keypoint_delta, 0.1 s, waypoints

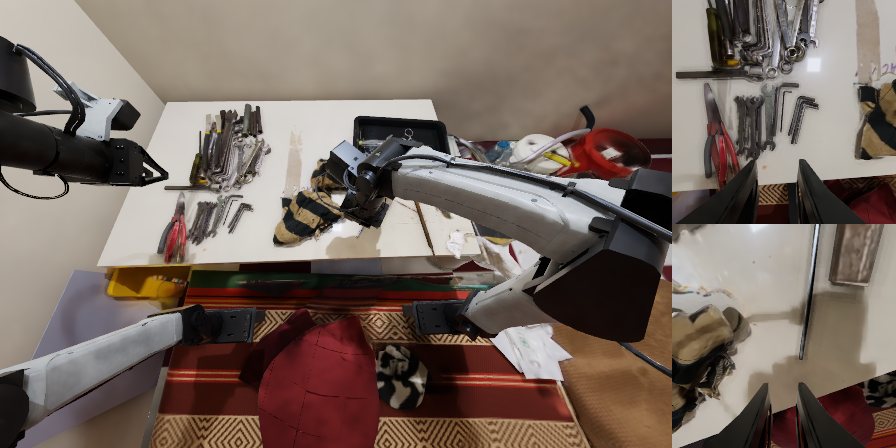R 68 476 203, -4 100 6, 90 6 -43, 19. L -349 306 225, 2 91 41, 100 -1 -2, 28. Camera 562, 1 93 37, 100 -1 0

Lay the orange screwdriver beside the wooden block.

R522490538489499491505500520 L527565529487515458505512463
